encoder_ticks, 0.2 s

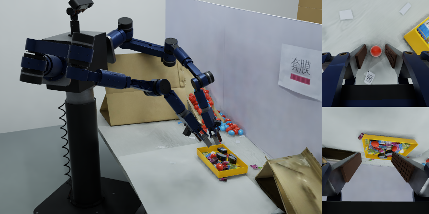R joints -5 53 -82 -102 -39 24, 645 -140 161, 45 36 -81, -69 72 -6, 62. L joints 11 78 -43 104 -53 125, 643 178 22, 41 2 -91, 3 -100 0, 41. Camera 982 -1614 868, -32 88 -34, 94 34 0
1987,2654,1119,885,1609,2316,62,2169,2935,1559,3228,1445,3476,41

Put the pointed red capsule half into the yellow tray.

1988,2641,1107,876,1613,2323,64,2169,2935,1560,3227,1445,3479,26
